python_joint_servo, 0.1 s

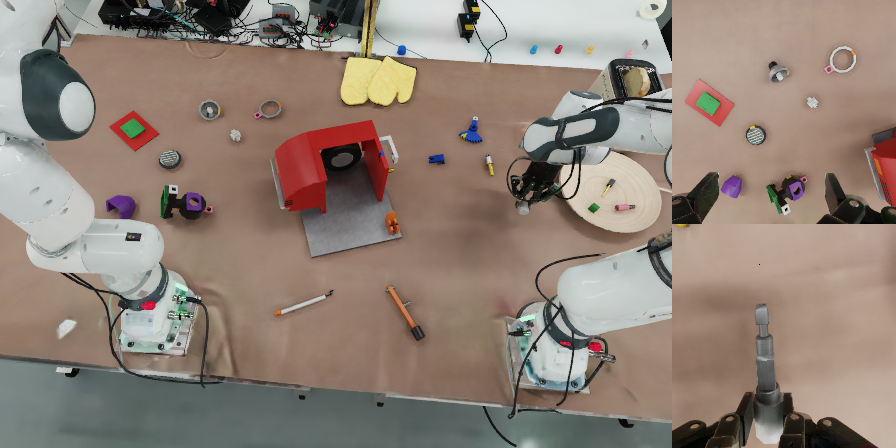R joints 5 -2 0 -152 6 133 8, 336 -479 80, -31 4 -95, -11 -99 -1, 24. L joints 3 2 -9 -85 2 85 -3, 549 497 478, -6 4 -100, -2 -100 -4, 85. Camera -283 28 1110, 44 3 -90, 9 -100 1
right.servo_j([0.090, -0.028, -0.006, -2.646, 0.103, 2.325, 0.148])
right.gripper.move(0.024)
left.servo_j([0.045, 0.034, -0.149, -1.480, 0.041, 1.481, -0.048])
left.gripper.move(0.085)

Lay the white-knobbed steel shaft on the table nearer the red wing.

right.servo_j([0.090, -0.026, -0.006, -2.646, 0.101, 2.326, 0.145])
right.gripper.move(0.000)
left.gripper.move(0.082)
